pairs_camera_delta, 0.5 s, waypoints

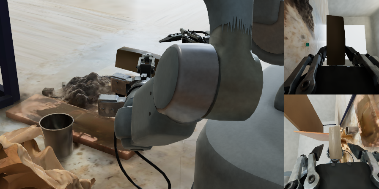R 48 -99 1227, -91 19 -38, 0 89 46, 82. L 17 -74 1182, 9 -45 89, 0 -89 -45, 53. Camera 697, 0 -89 -46

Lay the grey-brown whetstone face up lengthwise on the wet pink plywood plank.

R: position x=-61 y=+14 z=-24 rotation rx=-0.3 ry=+0.0 rz=-0.7 grip=+1 | L: position x=+0 y=-2 z=+0 rotation rx=+0.5 ry=+0.0 rz=-0.1 grip=-23
